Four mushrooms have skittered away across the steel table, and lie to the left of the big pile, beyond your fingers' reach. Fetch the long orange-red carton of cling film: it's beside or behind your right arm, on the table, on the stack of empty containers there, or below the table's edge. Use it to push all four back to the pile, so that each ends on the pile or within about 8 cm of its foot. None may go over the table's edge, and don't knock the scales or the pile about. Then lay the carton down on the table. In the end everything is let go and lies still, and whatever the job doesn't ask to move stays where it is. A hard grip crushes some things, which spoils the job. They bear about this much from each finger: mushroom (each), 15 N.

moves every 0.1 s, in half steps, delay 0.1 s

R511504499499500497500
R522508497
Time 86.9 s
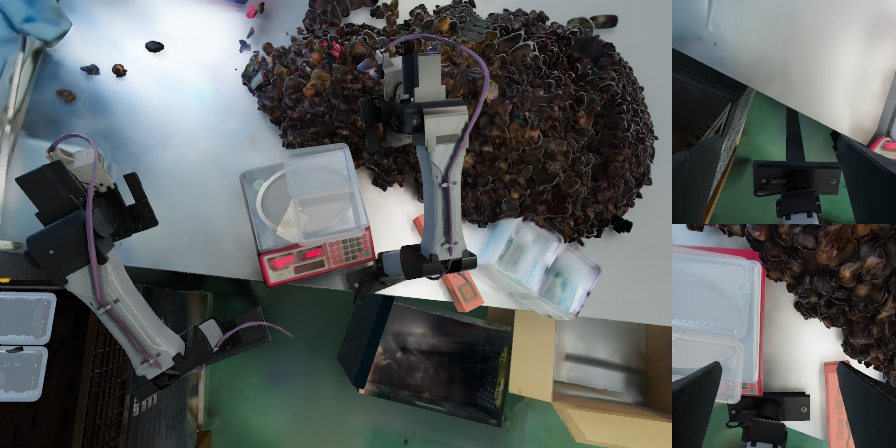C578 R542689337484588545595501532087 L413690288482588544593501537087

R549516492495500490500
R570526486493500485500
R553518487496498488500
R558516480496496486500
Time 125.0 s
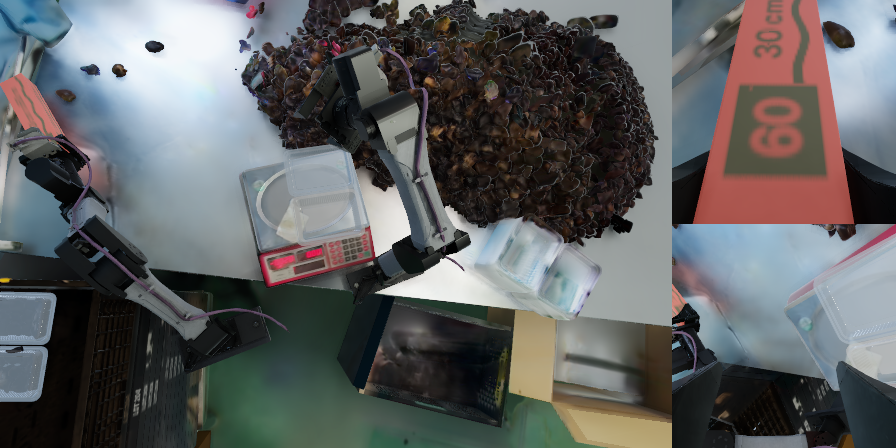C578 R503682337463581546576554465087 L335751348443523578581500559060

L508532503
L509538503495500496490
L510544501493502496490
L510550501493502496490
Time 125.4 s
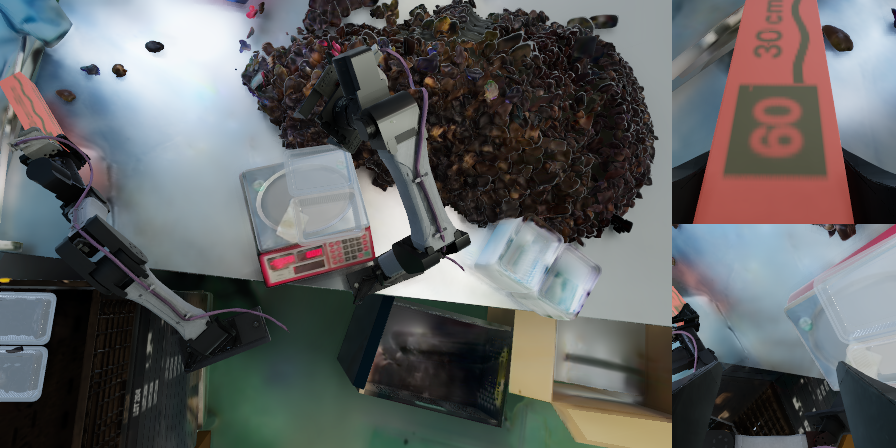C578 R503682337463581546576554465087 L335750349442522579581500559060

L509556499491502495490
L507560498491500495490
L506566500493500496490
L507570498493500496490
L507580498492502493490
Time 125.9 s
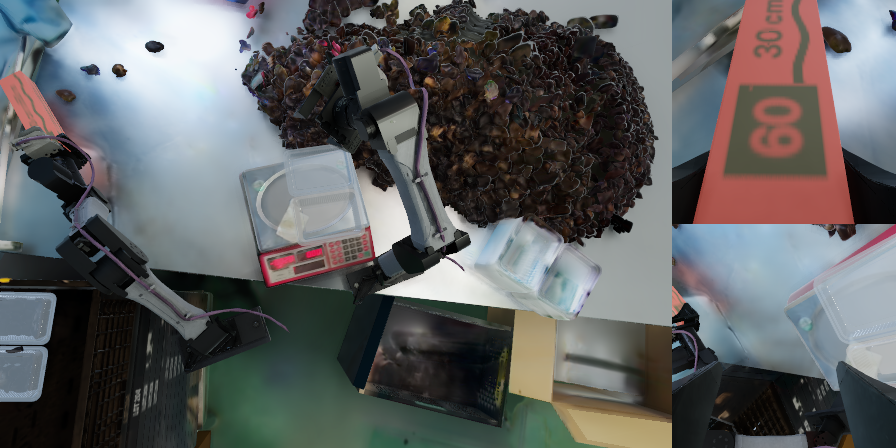C578 R503682337463581546576554465087 L335749349442521579581500559060

L508592494489502490490
L508600494489502490490
L508604494489502490490
L508608494487502489490
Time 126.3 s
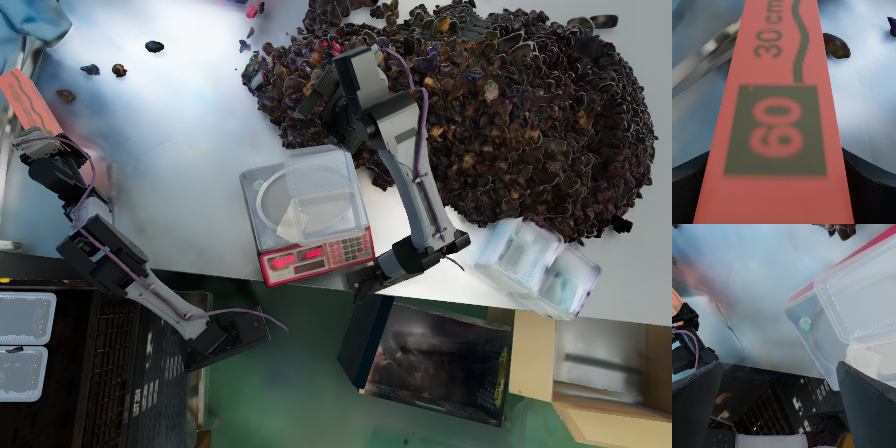C578 R503682337463581546576554465087 L335749349442519579580501559060

L511608493487502489490
L511606493487502489490
L508604494489502490490
L508602494488502492490
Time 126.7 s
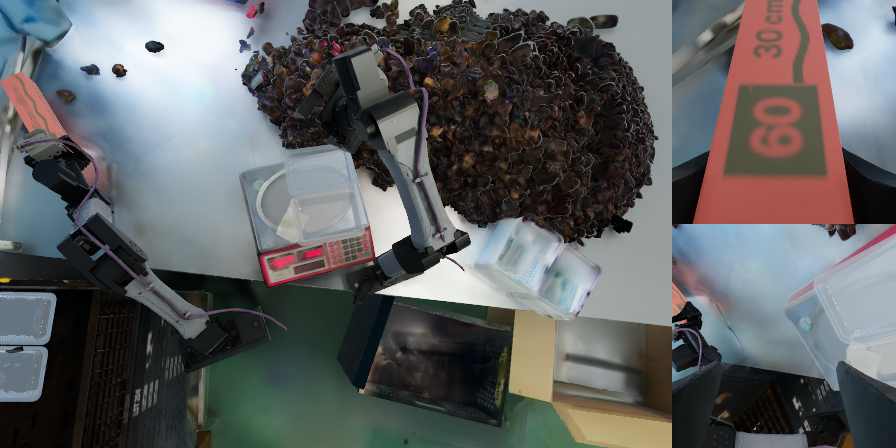C578 R503682337463581546576554465087 L335753349442520579580500559060

L508604494488502492490
L508602494489502490490
L510600495489502490490
L510598495488502492490
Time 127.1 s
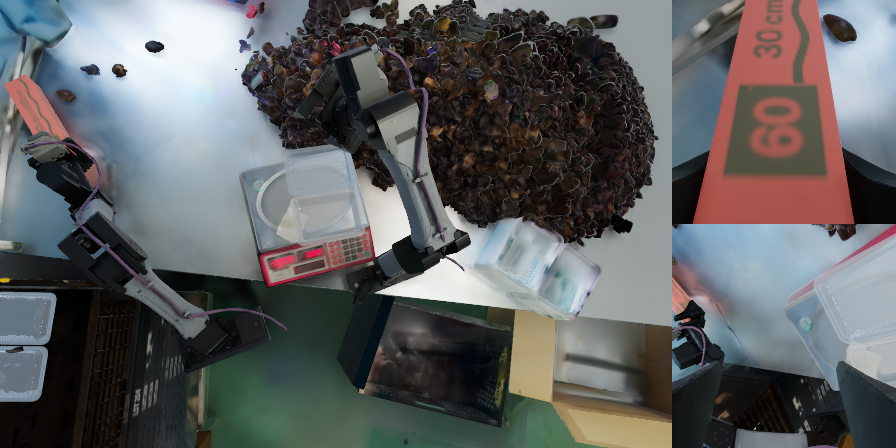C578 R503682337463581546576554465087 L335756349442520579580500559060

L508596494490502492490
L508596494490502492490
L508598494491502490490
L511600493489502490490
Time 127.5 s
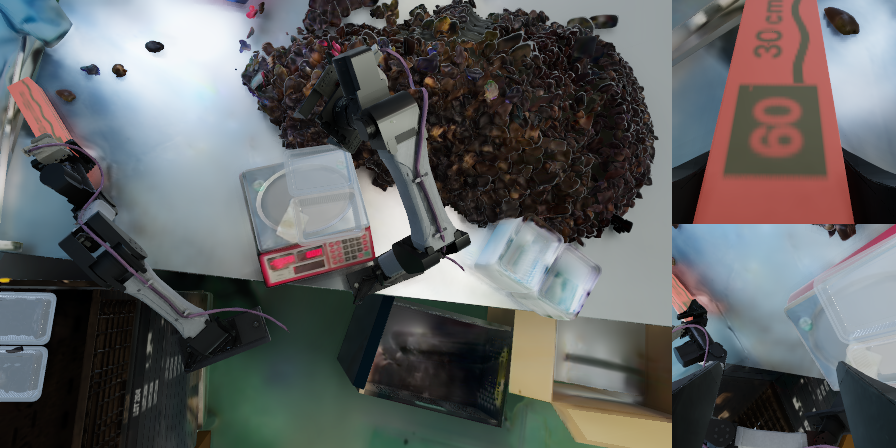C578 R503682337463581546576554465087 L335759349442520579580500559060

L511598493489502490490
L511604493489502490490
L511608493489502490490
L511610493487502489490
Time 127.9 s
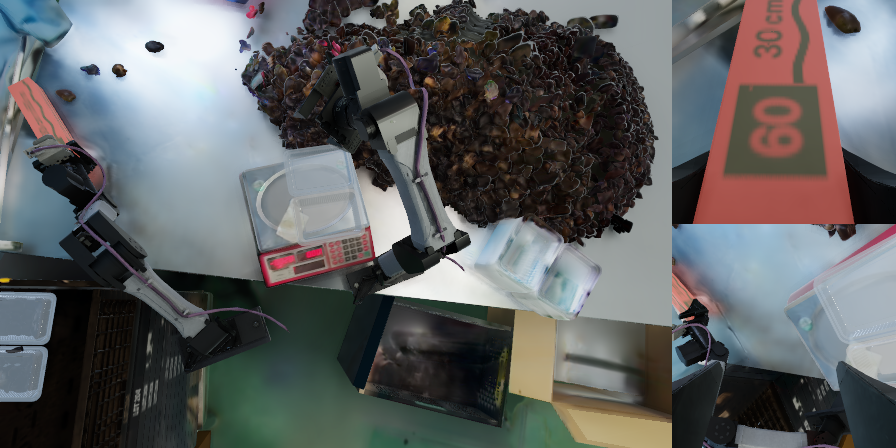C578 R503682337463581546576554465087 L335760350442518579580501559060

L511612491485502488490
L511616491485502488490
L511620491486502487490
L511624491486502487490
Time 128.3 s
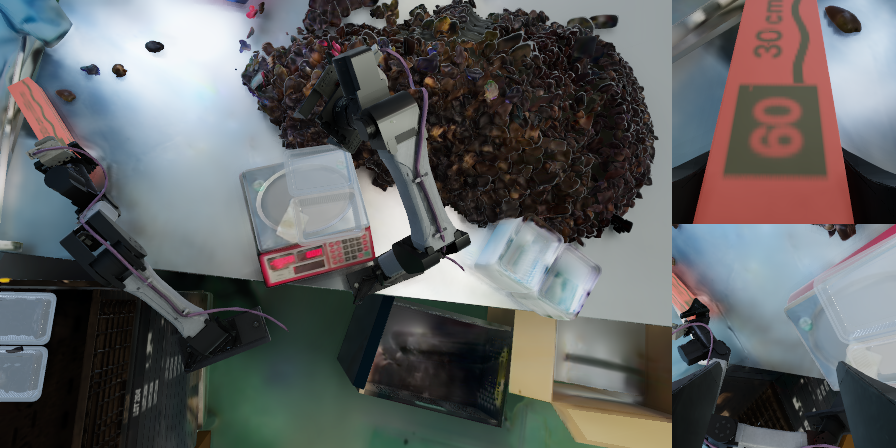C578 R503682337463581546576554465087 L335761350441517579580501559060

L511628491484502486490
L512630489484502486490
L515632488482502485490
L515634488482502485490
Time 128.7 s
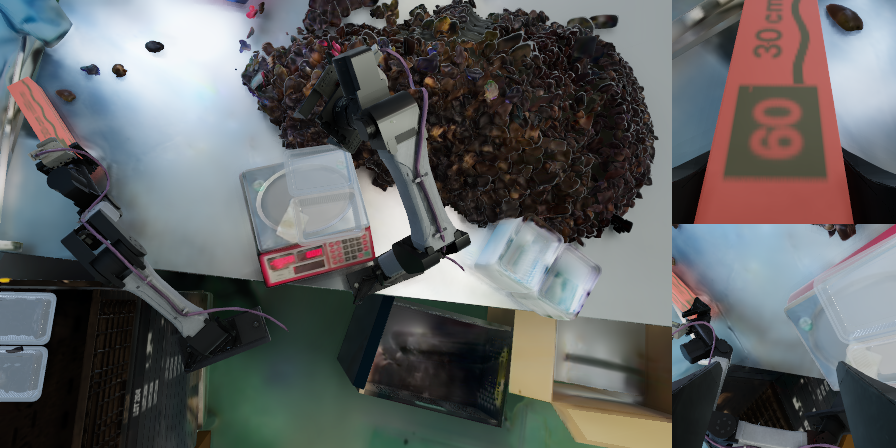C578 R503682337463581546576554465087 L335763350441515579580501559060

L515634488482502485490
L515632486482502485490
L515626486480502485490
L518626485481502483490
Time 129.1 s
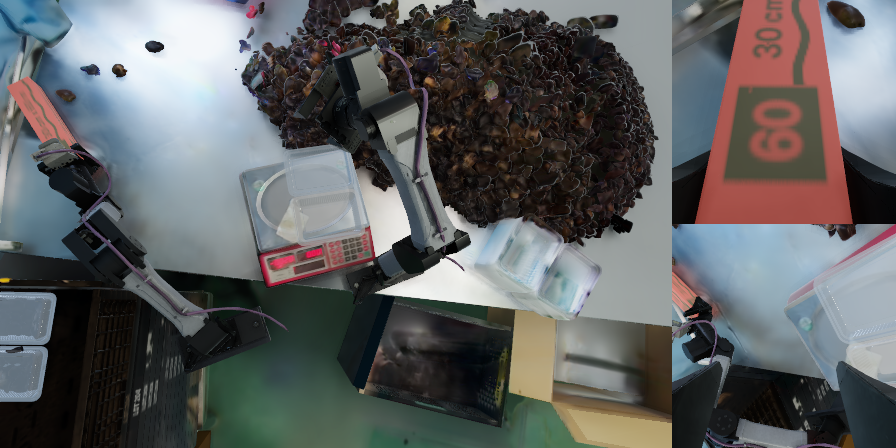C578 R503682337463581546576554465087 L334764350441515579580501559060

L517624487481502483490
L515624486480502485490
L516624484480502485490
L500500500500500500490
L500500500
